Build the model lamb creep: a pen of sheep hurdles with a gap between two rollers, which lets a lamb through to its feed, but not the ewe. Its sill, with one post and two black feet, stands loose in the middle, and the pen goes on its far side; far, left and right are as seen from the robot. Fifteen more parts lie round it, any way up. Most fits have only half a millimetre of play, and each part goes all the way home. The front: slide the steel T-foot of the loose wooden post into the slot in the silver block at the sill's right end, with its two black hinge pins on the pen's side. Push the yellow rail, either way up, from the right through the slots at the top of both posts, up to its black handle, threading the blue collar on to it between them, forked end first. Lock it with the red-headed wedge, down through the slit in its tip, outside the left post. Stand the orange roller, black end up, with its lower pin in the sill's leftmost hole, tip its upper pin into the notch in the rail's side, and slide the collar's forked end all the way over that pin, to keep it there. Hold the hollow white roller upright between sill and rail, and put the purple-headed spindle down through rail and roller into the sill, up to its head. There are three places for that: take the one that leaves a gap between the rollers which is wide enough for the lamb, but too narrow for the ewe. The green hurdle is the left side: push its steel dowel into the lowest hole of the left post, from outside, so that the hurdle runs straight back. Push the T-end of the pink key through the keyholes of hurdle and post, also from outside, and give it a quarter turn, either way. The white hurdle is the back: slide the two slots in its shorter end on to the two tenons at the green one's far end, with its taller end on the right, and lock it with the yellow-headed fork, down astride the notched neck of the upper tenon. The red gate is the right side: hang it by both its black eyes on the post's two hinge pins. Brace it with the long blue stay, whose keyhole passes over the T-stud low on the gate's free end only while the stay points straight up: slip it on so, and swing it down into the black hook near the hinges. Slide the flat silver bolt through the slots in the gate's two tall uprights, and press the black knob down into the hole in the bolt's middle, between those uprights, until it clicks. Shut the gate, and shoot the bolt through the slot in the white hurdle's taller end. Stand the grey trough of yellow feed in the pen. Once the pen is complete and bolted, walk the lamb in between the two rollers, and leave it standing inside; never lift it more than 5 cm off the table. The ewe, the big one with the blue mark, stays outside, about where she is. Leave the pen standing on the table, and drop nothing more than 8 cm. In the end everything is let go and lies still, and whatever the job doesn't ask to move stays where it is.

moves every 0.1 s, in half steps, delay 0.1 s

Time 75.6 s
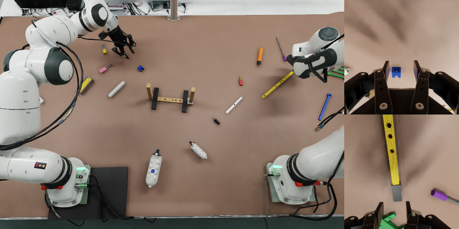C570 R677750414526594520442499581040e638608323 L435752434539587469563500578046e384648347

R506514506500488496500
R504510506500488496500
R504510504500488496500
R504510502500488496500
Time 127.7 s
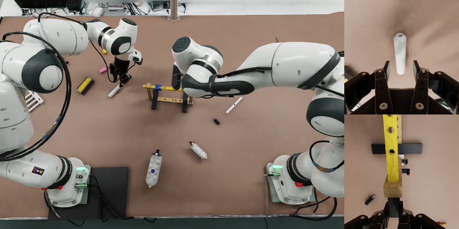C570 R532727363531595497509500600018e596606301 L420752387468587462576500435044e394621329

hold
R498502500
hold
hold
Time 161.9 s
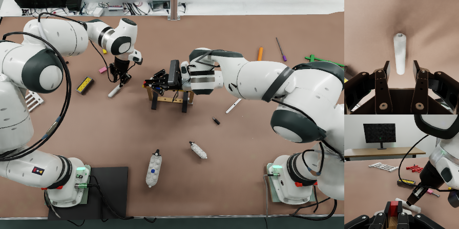C570 R464718370404526510510500599015e581618301 L420752387468587462576500435044e394621329

R502498498500500500512
R502498498500500500506
hold
hold
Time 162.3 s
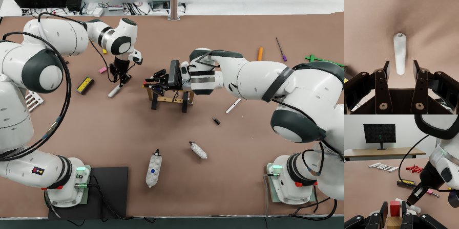C570 R464718370404525510510500599027e582617301 L420752387468587462576500435044e394621329

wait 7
R506488498
R512478498
R524464498
R536452500
R574450513494504494500
R606452525488508488500
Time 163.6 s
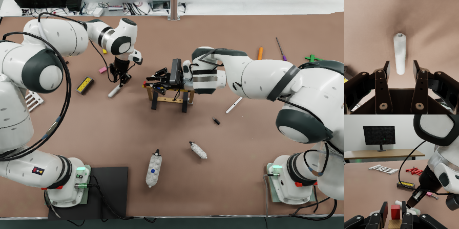C570 R466714370404524511511500599027e585614300 L420752387468587462576500435044e394621329

R652470545476518478517
R681486562466526472517
R699506570460534468517
R705520572458540466505
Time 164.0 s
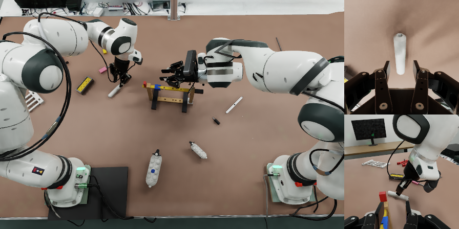C570 R487710378408535517521508597041e595606298 L420752387468587462576500435044e394621329

R701534572456546466500
R697542572456550466500
R693546576458556468500
R691550580460558468500
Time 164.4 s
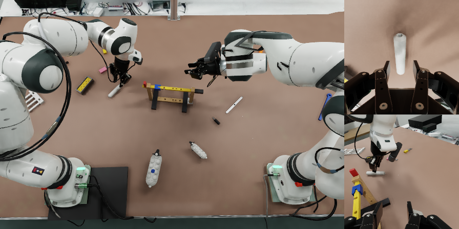C570 R518716389421555528546521586044e605600297 L420752387468587462576500435044e394621329

R689550584464562470500
R689550586468564470500
R689552588472568472500
R691554592476570472500
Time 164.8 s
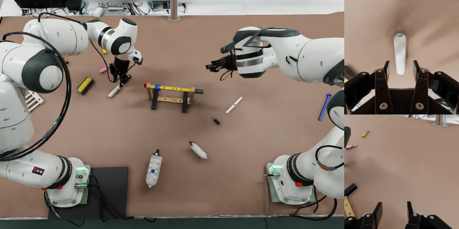C570 R547724400442572538573526563044e608599299 L420752387468587462576500435044e394621329

R691560596480570472500
R691566600482572472500
R691568604486572472500
R691566608490572472500e453560578
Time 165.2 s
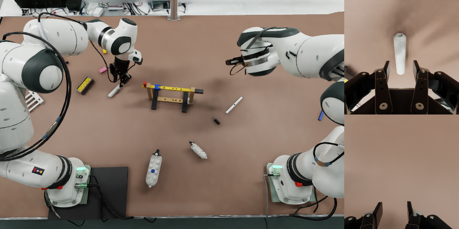C570 R577732410467583545593521531044e607602303 L420752387468587462576500435044e394621329

R687562614496568474500e451570584
R685558618502566474500
R667552614504556478500
R651546609506550480500
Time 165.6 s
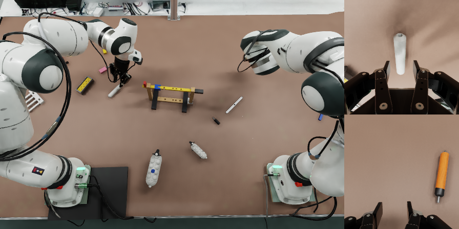C570 R605742420492588547599511497044e603608312 L420752387468587462576500435044e394621329

R619540599508538482500
R597536591508530484500
R563536579508520486500
R541536568508514490500
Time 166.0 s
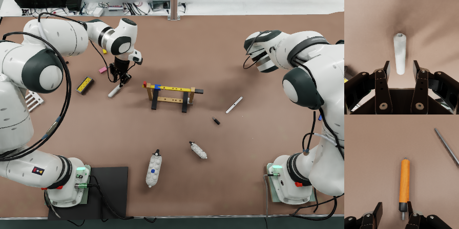C570 R624749428506588547597505478044e599617321 L420752387468587462576500435044e394621329

R521524558508508492500e496548542
R510512548508506494500
R502502542508504496500
R500496538508504496500
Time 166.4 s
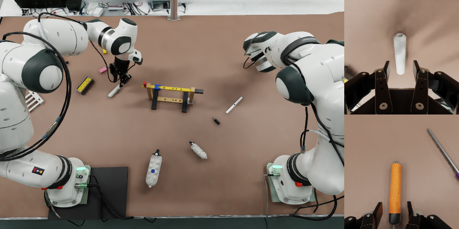C570 R628753431510588547597502475044e598622325 L420752387468587462576500435044e394621329

R500494536508504496500
R500494534508504496500
R500498530506504498500
R502502520
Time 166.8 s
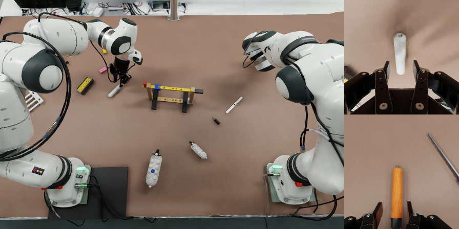C570 R627752434511587549597502475044e598623326 L420752387468587462576500435044e394621329

R504504512
R504504504
hold
hold
